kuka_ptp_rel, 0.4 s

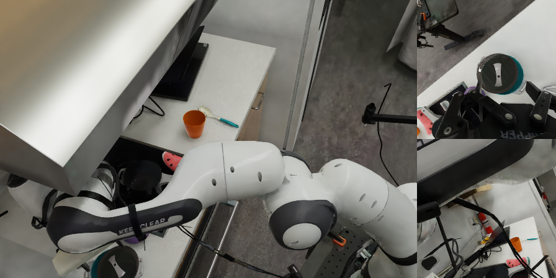R joints 30 53 17 -44 -11 81 62, 558 436 339, -22 -13 -97, 33 92 -20, 88. Camera 113 606 1243, 40 -51 -76, -79 -62 0

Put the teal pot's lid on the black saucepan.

PTP_REL {A1 0.20, A2 -0.19, A3 -0.47, A4 -0.21, A5 0.37, A6 0.14, A7 0.00}
